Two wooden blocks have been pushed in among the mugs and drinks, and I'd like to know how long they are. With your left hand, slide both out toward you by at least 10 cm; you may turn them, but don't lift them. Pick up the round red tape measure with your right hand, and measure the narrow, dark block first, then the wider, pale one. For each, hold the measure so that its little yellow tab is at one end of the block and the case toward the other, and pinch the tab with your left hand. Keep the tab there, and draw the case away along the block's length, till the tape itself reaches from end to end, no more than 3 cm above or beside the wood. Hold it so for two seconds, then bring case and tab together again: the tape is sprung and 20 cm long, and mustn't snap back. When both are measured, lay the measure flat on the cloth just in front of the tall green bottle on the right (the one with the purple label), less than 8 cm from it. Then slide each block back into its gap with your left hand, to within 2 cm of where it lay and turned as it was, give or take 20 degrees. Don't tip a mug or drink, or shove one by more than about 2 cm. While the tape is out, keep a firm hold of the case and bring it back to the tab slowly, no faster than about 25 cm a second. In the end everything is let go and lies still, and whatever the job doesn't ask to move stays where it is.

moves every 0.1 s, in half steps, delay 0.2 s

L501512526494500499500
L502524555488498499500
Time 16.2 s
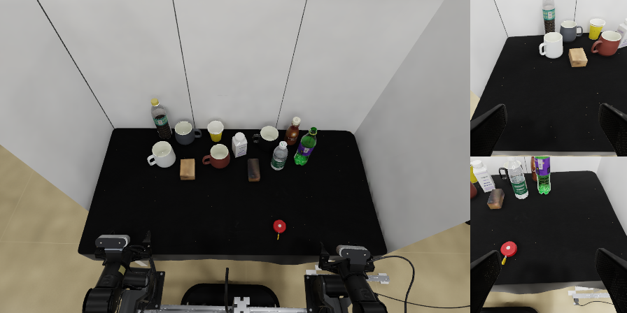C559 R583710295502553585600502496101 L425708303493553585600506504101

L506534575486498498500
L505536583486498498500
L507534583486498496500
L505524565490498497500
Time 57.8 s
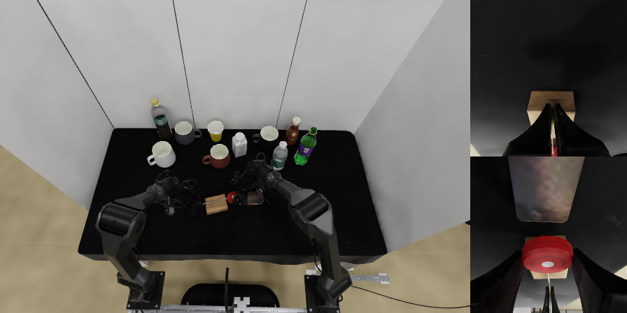C559 R502754353462592489520496402051 L471756347539592504479504598003

R508500501
R506500501
R504500500
R504500498
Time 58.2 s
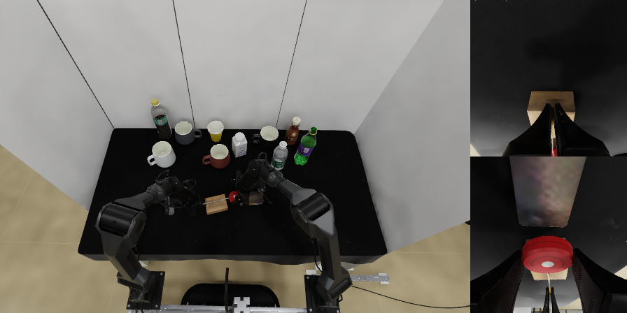C559 R503754353462592489520496402051 L471756347539592504479504598003

R504500500
hold
hold
hold
hold
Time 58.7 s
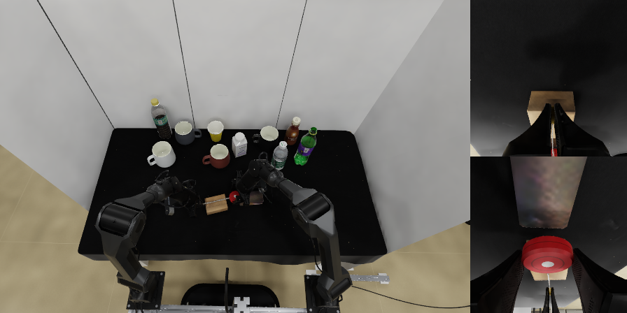C559 R503754354462592489520496402051 L471756347539592504479505598003

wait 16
R477500493
R453500489
R429500484
R414498480
R437498487
R435498487
R427498484
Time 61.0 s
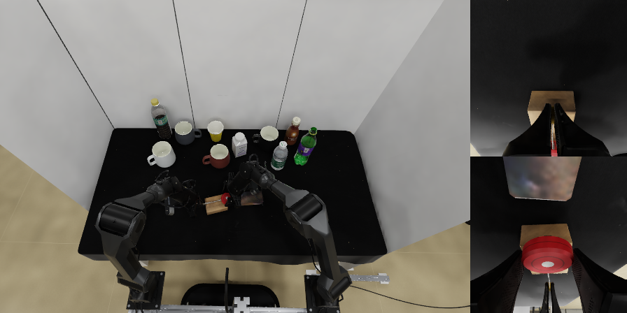C559 R494754351462592489520496402051 L471756347539592504479505598003

R443498490
R447498490
R449496490
R461496492
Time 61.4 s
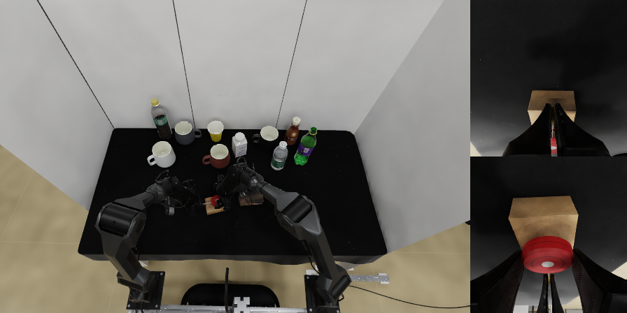C559 R484755349462592488520496402051 L471756347540592504479505598003

R474496495
R488496499
R492496499
R492496499
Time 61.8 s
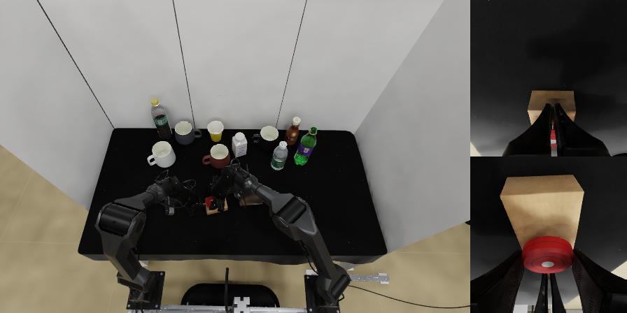C559 R480755348463592488520496402051 L471756347540592504479505598003

R492496499
R494496499 L500500498500500500528
R496496500 L500500498500500500528
R525496509500508500490 L496484498504506500518
R553496516502516500490 L494468497506512501500
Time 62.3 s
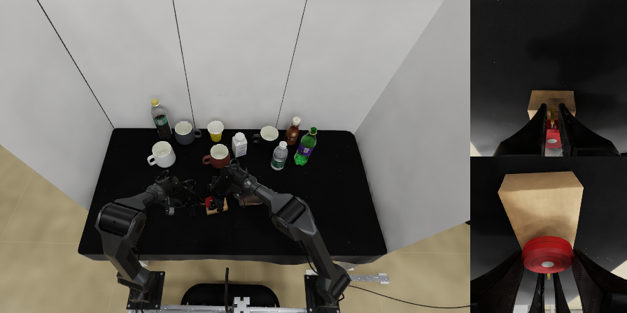C559 R479755348463592488520495402051 L471756347540592504479505598020

R576496523502522500490 L494460497508518503509
R589498534504526502490 L496460496508522503509
R590498538504528502490 L498460496508524503505
R565498529504522502490 L498470496506518503500
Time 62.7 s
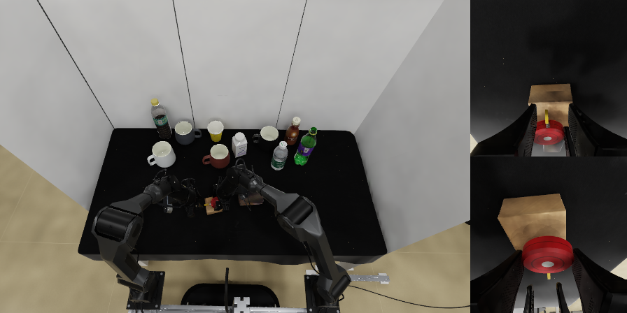C559 R487754348464593490513494401051 L470751347539592506485500599036

R564496525504520502490 L502478496506518503520
R572496526504522504490 L504482496506520505520
R581498527502526504490 L506482499506524505509
R568498526504522502490 L506486499506520505500
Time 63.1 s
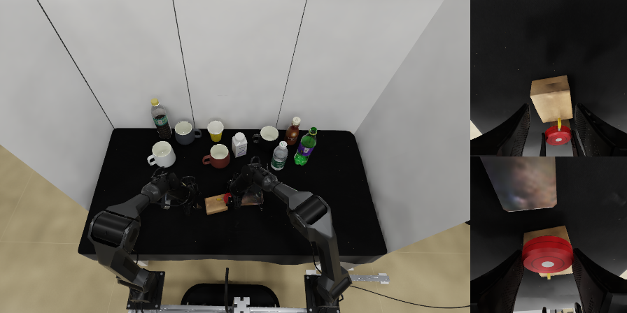C559 R499753352463593495501495400051 L470747347538592506495496600053

R568498526504522502490 L511490495506518505521
R574498524504524502490 L513492495506518505521
R584498526502526502490 L512492497506520505510
R568498524504522502490 L510494497504518502500
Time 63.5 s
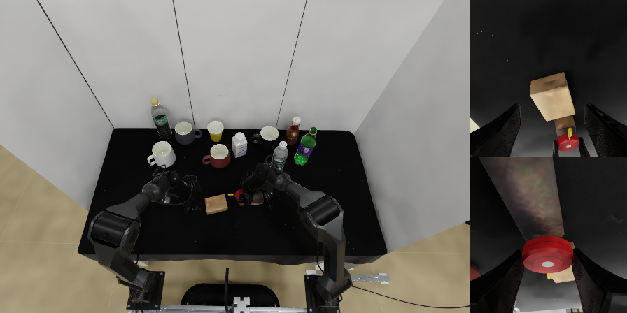C559 R511752355463593500489495401051 L470745347536593505506492600073

R568500524504522502490 L508496497502514502509
R574500524504524502490 L509498495502512502509
R586500526502526502490 L509500495502510502505
R570500522502520500490 L509500495500508502500
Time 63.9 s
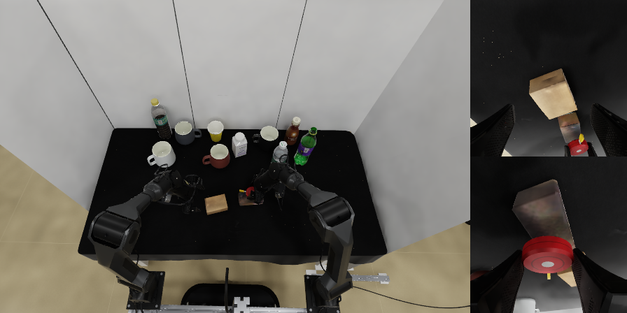C559 R522752358463593504477495403051 L471745348535594506514489598085

R570498522504520500490 L506500497509530505500
R576498523504524500490 L504500498517554506500
R588500524504526500490 L504502496525572507500
R570500522504522500490 L504502496519558506500
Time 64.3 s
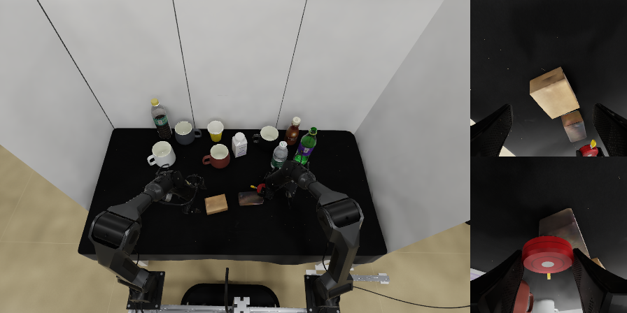C559 R534751362463593509465495406051 L472744347534594506524486596087

R570500520504522500490 L504502496519558506500
R576500521502524502490 L505502494521562506500
R588500524502526502490 L505502494525574507500
R570500518502520500490 L505502494520560504500
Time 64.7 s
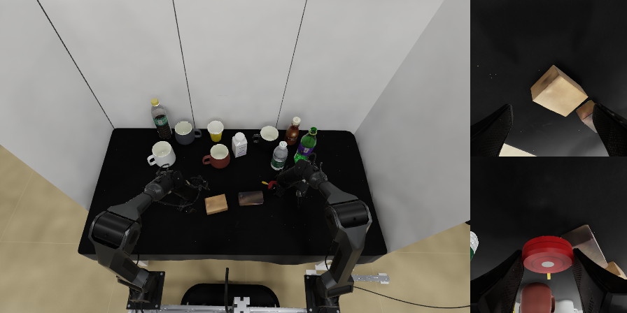C559 R546751365465593514454496411051 L472744347533594507555475580087

R568502518502520500490 L503502494519560506500
R574504522502522500490 L503502494521564506500
R585506528502526500490 L503502494525572507500
R570506524502522500490 L503502494520558504500
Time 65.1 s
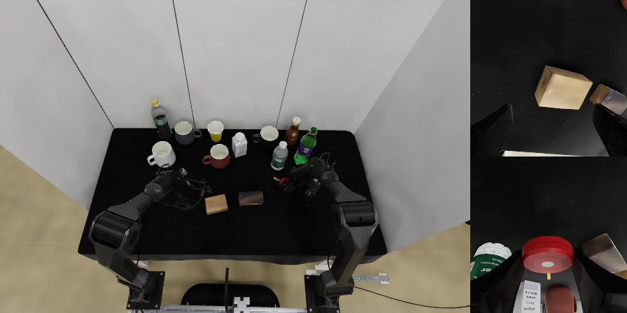C559 R557750369467593518444496417051 L472744347532594508580468551087

R562516535502522500490 L503502494520560504500
R561526547502524500490 L503502494521564506500
R568534556502528500490 L503504494525572507500
R555526544502524500490 L503504494518556504500
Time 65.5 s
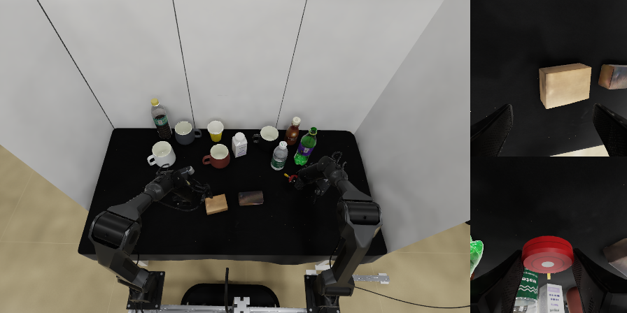C559 R567751372469592521436496423051 L472744347533594509592466520087

R545534549502522498490 L503504494520560504500
R536544558502522498490 L503504494523568507500
R535552564504522498490 L503504494527576507500
R531552550504516498490 L503504494533592508500
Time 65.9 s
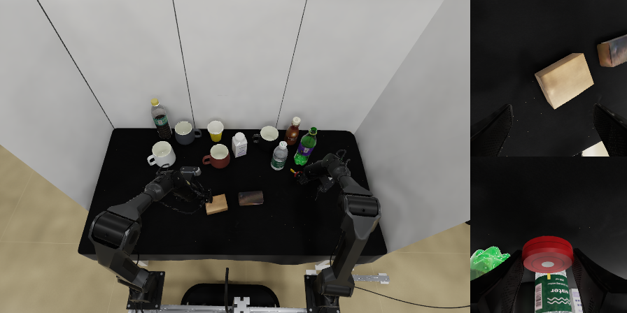C559 R575756380471593525426495433051 L472744346533594510592470476087

R526550533502510498490 L501504494539606510500
R520534520502506498490 L505510494529586509500
R515518512504506498490 L509518495519560506500
R513506510504506498490 L515528496511544505500
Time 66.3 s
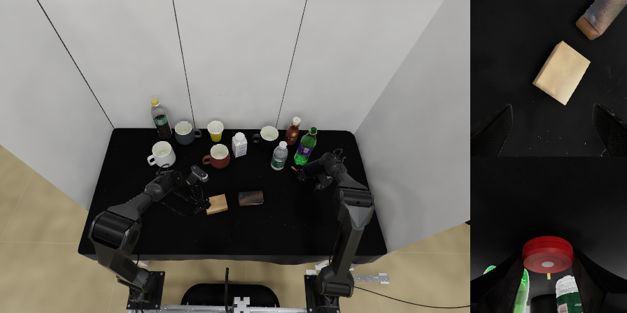C559 R578765387473593526422495438051 L472744346535593511568484428087

R511506507 L518532498511540507500
R510506503 L518528498508532505500
R510506503 L516526500508526505500
R510506503 L514522502508522505500
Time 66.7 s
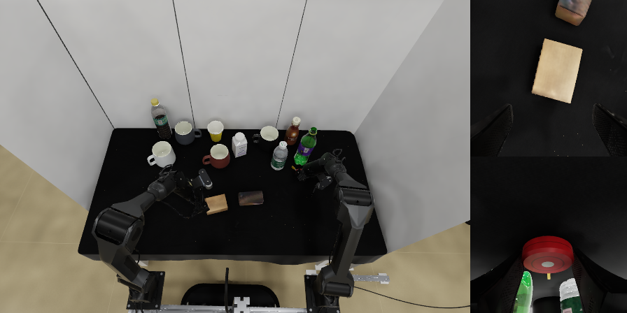C559 R578765388474593527421496438051 L473748346535593510546492412087

R506504501 L514520502508522503500
R502504498 L514520502508522503500
R500504498 L510516501504516502500
R500504496 L512516499504514502500
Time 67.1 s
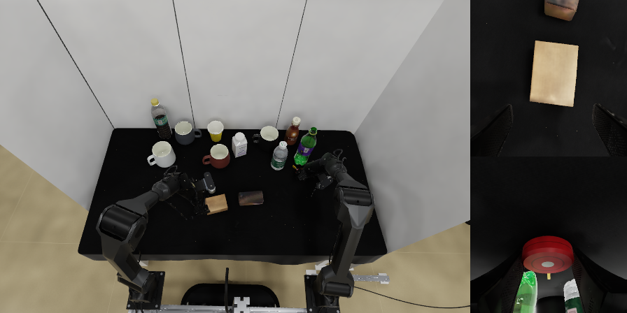C559 R579766389475592529420497440051 L474750346534594510536497407087

R500504496 L512516499504516502500
R500504496 L510512501504512502500
R500504496 L508508501502508500500
R500504498 L506506501
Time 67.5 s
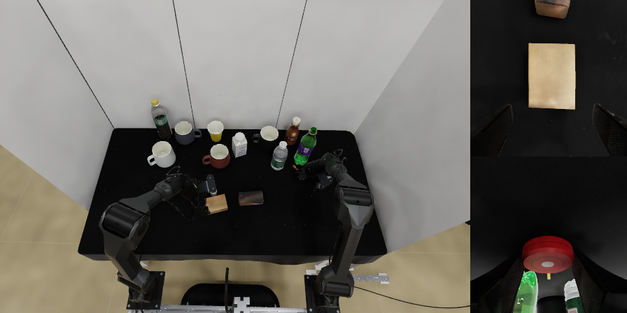C559 R579766389475592529420497440051 L475753346533594509526500403087

R500504498 L506504501
L506504501
L506506501
L506504501
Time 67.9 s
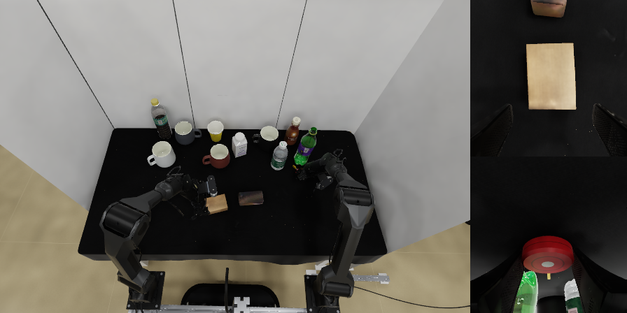C559 R579766389475592529420497440051 L475753346533594509523501403087

L506500501
hold
hold
hold
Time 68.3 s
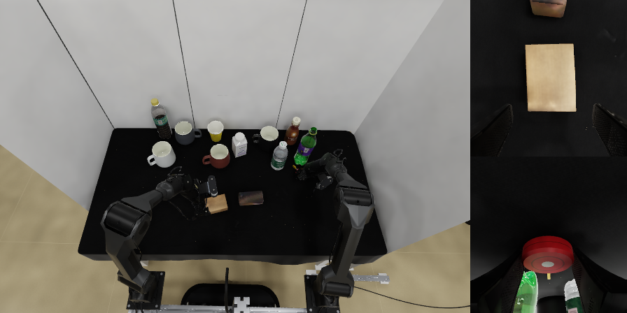C559 R579766389475592529420497440051 L476754346533594509523501403087

hold
hold
R500500498500498500514 L506516501500498502500
R500500498500500500514 L512530503500496502500
R500500500500500500511 L518542504
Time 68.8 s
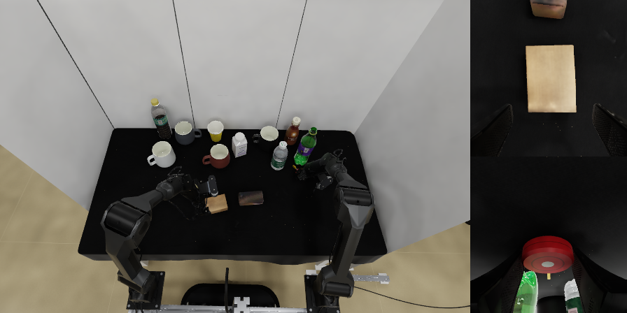C559 R579766389475592529420497440052 L476754346534594509523501403087

L518548504500494500500
R507476493 L516544504
R512454483 L510538501
R516434468 L504524496
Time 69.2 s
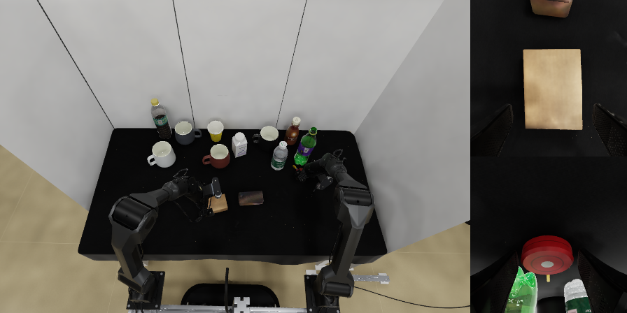C559 R579766388475592529420497440064 L479759347533594510524501403087

R515414459 L500512496
R511410457 L497506494
R506418446 L497506494
R501424438 L497506494
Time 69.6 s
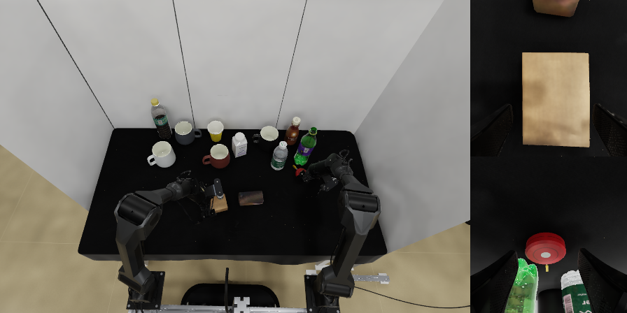C559 R582760384475593528420497441064 L481764348533594511526502404087

R497430433 L495506493
R498432431 L497504494498502500469
R498432429 L496502496498502500469
R497438437 L498502498500500500483
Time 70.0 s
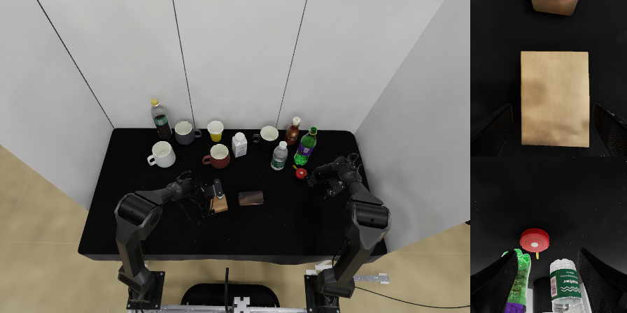C559 R583749374475592529420497441064 L481764348533594510526501403087

R498446447 L487502505500490500494
R497452455 L479502512498480500493
R497464472 L467502520498466500493
R498474486 L457502527500456502490
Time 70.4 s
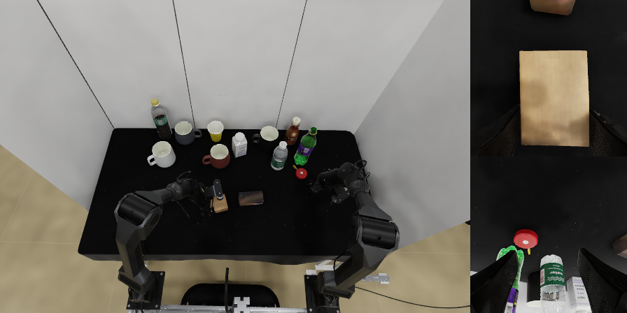C559 R583740363475592529420497440064 L481764348533594511526501404064

R498482496 L450500531500450502490
R498484498 L448500530500450502504
R498484498 L448500530500450502500
R498486500 L448500530500450502490
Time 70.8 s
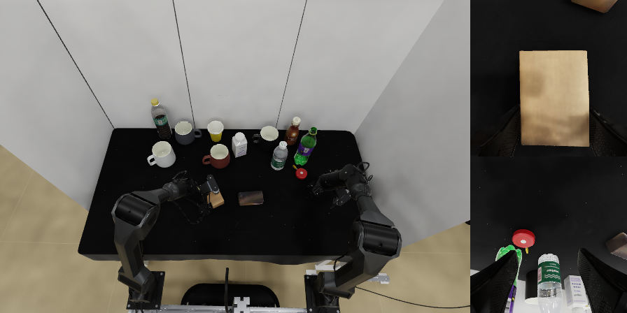C559 R583738361475592529420497440064 L476764352530594518548501412064

R500490500 L448500528500450500490
R500494502 L448500528500450500504
R500494504 L450500531500450500500
R502496504 L450500531500450502490
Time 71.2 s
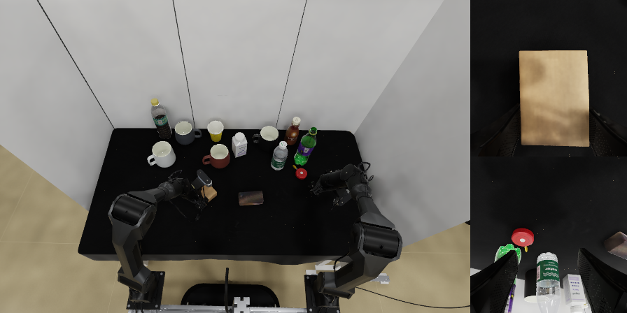C559 R582737360475592529420497440064 L469764357524594525570501429064

R502496504 L452500535500450502490
R500496504 L451500539500450502504
L454498547500450500500
L456500551502450500490
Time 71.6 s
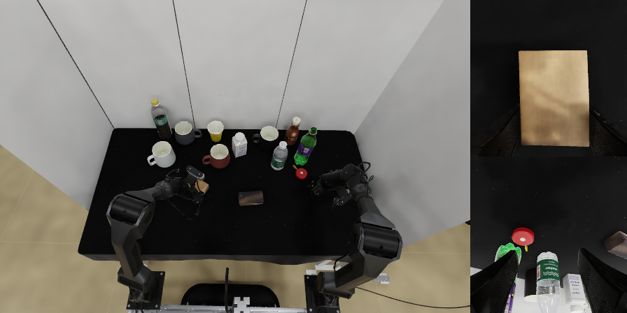C559 R583736360475592529420497440064 L462764361515594530587502451064

L461498558500450500490
L463498562500450502504
L473498545500466502500
L479500542500472502490
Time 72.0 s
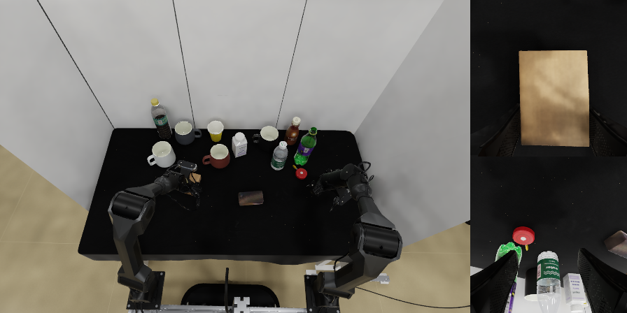C559 R583736361475592530420497440064 L456764369506594534597502477064

L483498540500478502490
L485498543500478502504
L486498539500480502500
L486498531500484502490
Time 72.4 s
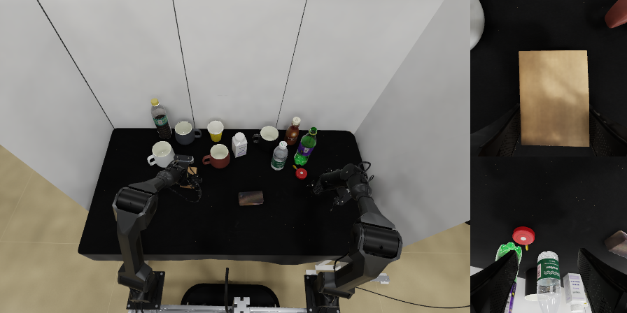C559 R583736361475592530420497440064 L454764376500594534600502493064

L489498525498488502490
L489498523498490502504
L492498521500492502500
L492498521500490502490
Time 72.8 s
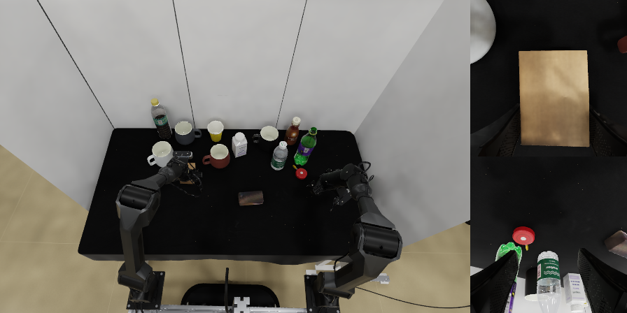C559 R583736361475592530420497440064 L453764381498594534600502501064

L492498521500490502490
L492498517500494502504
L493498511
L493500507500498502490
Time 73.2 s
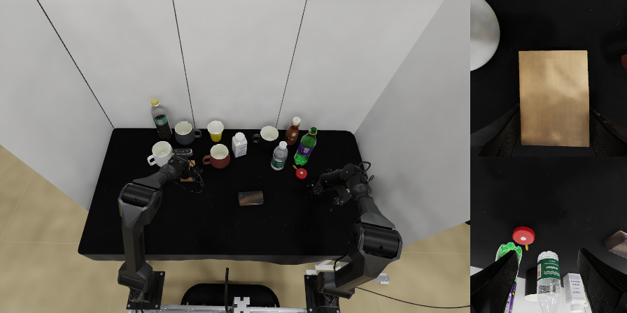C559 R583736361475592530420497440064 L453764384496594533600502506064

L493500505
L493498505500498502504
L494500503
L494500501500500502490
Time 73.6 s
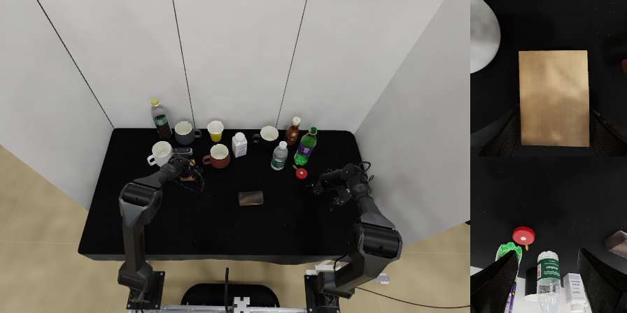C559 R583736361475592530420497440064 L453764385496594533600502506064

L496500502
L498500500500500502504
hold
L498500500500500500490
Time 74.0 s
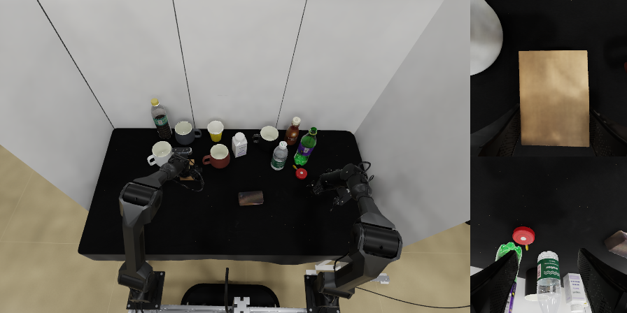C559 R583736361475592530420497440064 L452764385495594533600503507064

hold
L500500500500500500504
L500500498500500500525
L500500498500500500524
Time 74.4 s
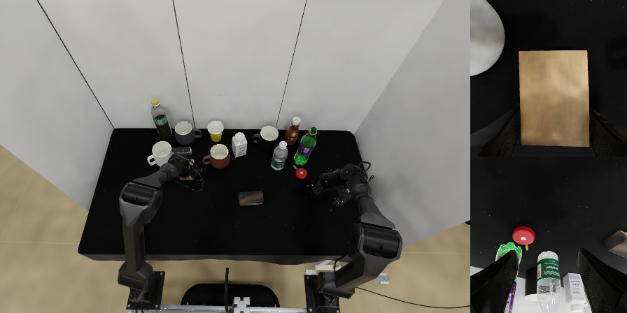C559 R583736361475592530420497440064 L452764385494594533600503507064

L501482492500510498513
L504464486502520498500
L506438479504534496500
L511420475509542493500
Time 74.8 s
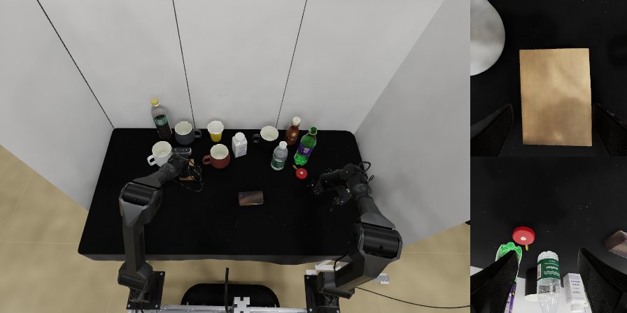C559 R583736361475592530420497440064 L451764385495594533600504504087

L523424470509546491500
L536436468509548491500
L556458466507548493495
L570474466507550493495
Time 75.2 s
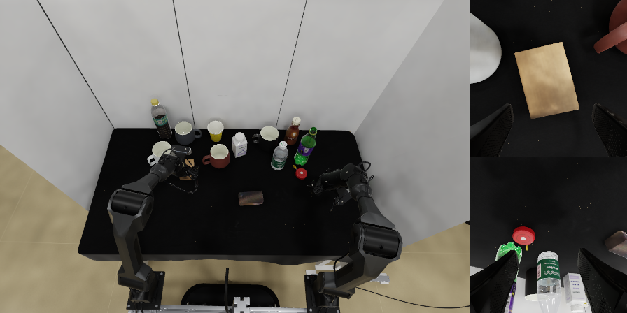C559 R583736361475592530420497440064 L452755381504594535599501485087

L584486465507550493500
L591492464509550491500
L592494466511550491500
L590492470513548491500
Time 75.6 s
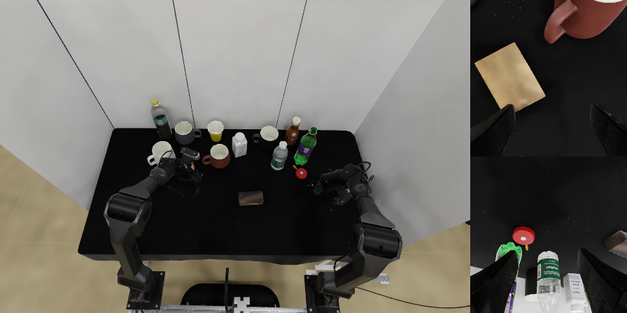C559 R583736361475592530420497440064 L460751375517593533591498459082

L589492474513548491500
L589492474511548491500
L588496472511548491495
L588500470509546491495
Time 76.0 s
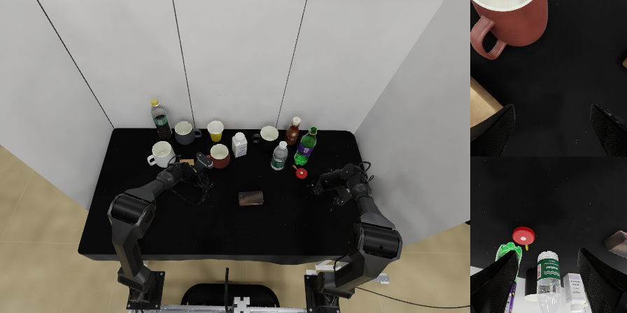C559 R583736361475592530420497440064 L475752368531590529573497432082

L590500470509548491500
L590500470509548491500
L590498468507548491500
L584498467505544492500
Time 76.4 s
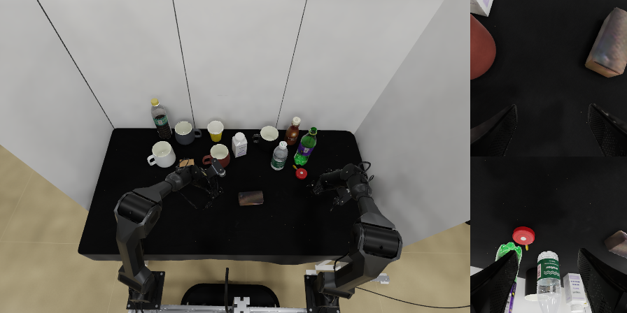C559 R583736361475592530420497440064 L488753364542588523552498414078

L565496475505532492500
L557496480505526494500
L550494484503522494500
L546494483503520494500
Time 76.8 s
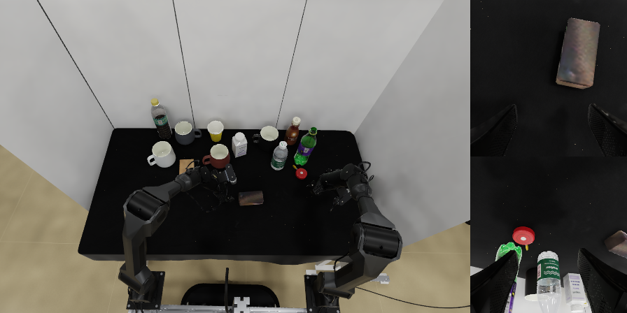C559 R583736361475592530420497440064 L499754359549586515530500405078

L540494484503518494500
L536494486503516494500
L527492491500510496500
L525492491500508496500
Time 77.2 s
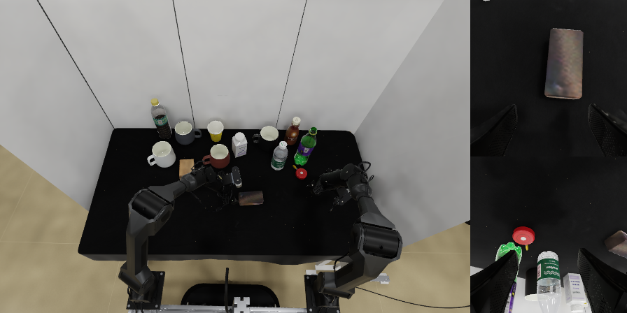C559 R583736361475592530420497440064 L505755357551585511520501402078

L525492491500508496500
L527494489500510496500
L529494489500510496500
L525492491500508496500
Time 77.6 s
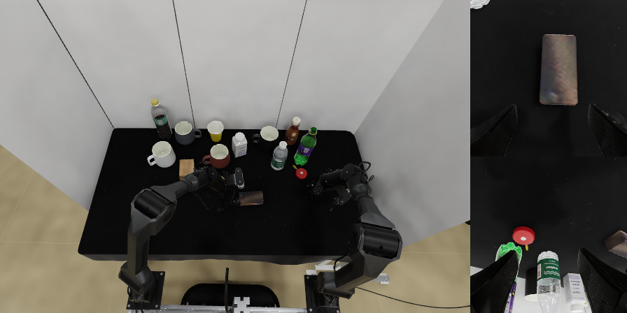C559 R583736361475592530420497440064 L507755356552585509515501401078

L519492494500504496500
L515490496
L513490495
L512490497
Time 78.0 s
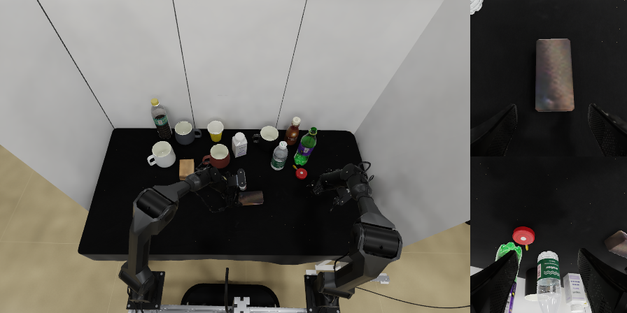C559 R583736361475592530420497440064 L509755355553585507512501401078

L512492497
L510492497
L506494497
L504496498
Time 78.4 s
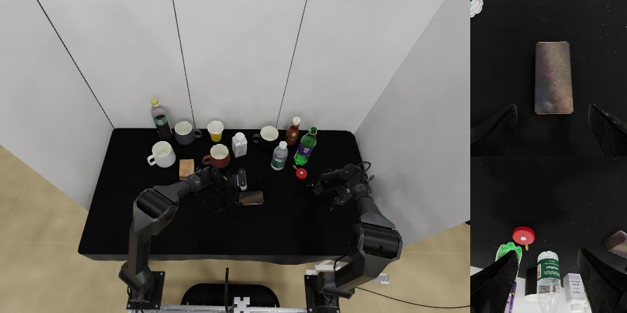C559 R583736361475592530420497440064 L510755355554584507511501401078

hold
hold
hold
hold
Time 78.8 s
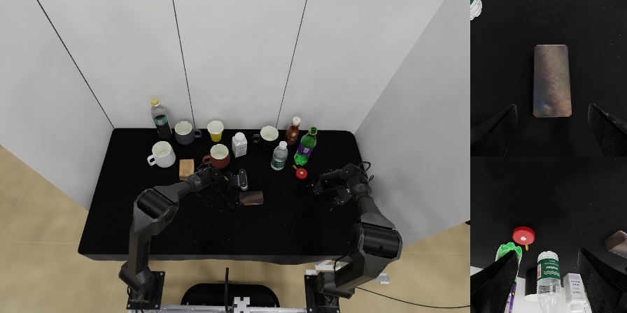C559 R583736361475592530420497440064 L511755355554584507511501401078

L506512501
L512526501
L518540502
L522550502
L521546506
L519538508
L511522509
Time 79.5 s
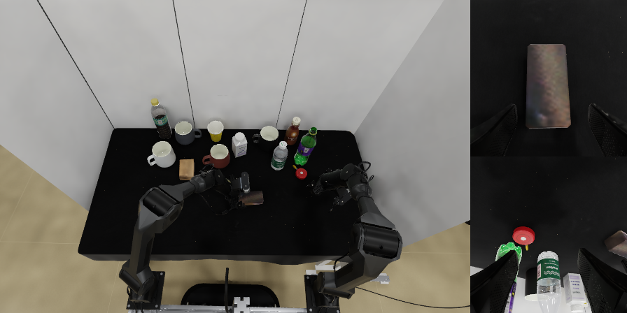C559 R583736361475592530420497440064 L513760354554584505510499401078

L505512509
L501506508
L501506506
L499506506502498500465
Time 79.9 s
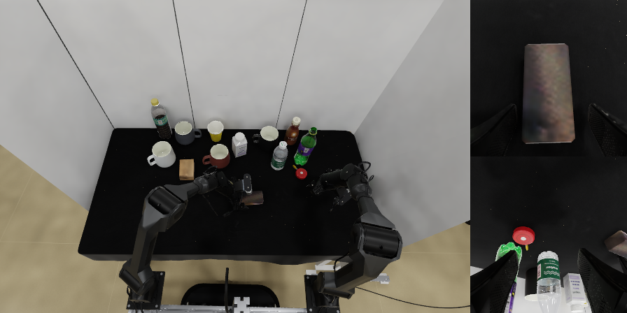C559 R583736361475592530420497440064 L515763354554584505510499401078

L500506504502498500465
L501504506500490500480
L503504508500480502494
L505504513500466502494
